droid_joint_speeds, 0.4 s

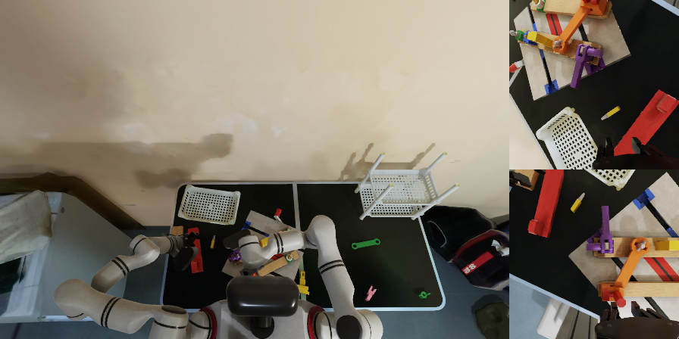R joints 96 105 -129 -90 -96 -97 -103, 191 29 185, -1 -1 -100, 46 -89 0, 24. L joints -17 -48 123 111 95 46 -79, 322 268 151, 32 -30 -90, -64 63 -44, 34. Camera -12 21 1329, 50 0 -87, 0 -100 0

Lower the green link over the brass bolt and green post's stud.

[-0.02, -0.25, 0.11, -0.19, 0.19, -0.18, -0.45, 0.60, 0.00, 0.00, 0.00, 0.00, 0.00, 0.00, 0.00, 0.46]
